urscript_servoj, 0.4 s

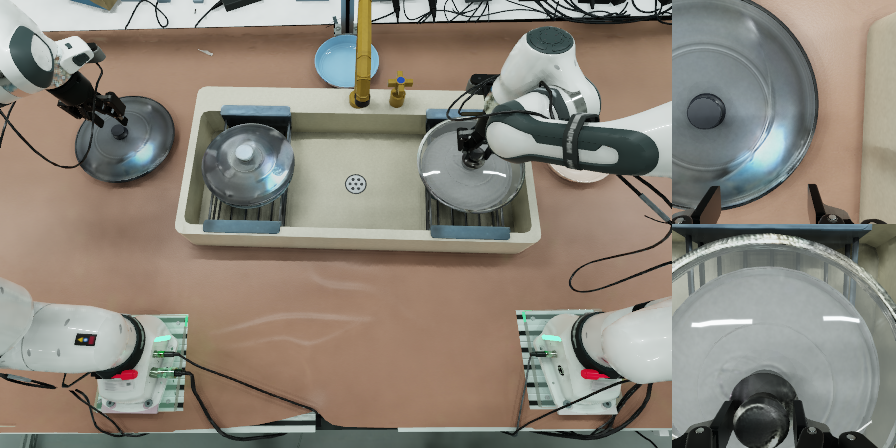R joints 17 -4 11 -137 2 133 29, 423 -293 185, -2 1 -100, -4 -100 -1, 46. L joints -3 8 15 -124 -12 126 22, 529 605 176, -2 -14 -99, -4 -99 14, 64. Camera -38 30 1035, 32 1 -95, 0 -100 -2
servoj([0.3019, -0.0641, 0.1874, -2.3870, 0.0405, 2.3182, 0.5022]) # right
rq_move(123) # right
servoj([-0.0537, 0.1350, 0.2678, -2.1557, -0.2098, 2.1913, 0.3828]) # left
rq_move(70) # left

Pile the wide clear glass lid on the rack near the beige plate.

rq_move(239) # right
servoj([-0.0518, 0.2096, 0.2861, -2.0956, -0.1327, 2.2399, 0.3524]) # left
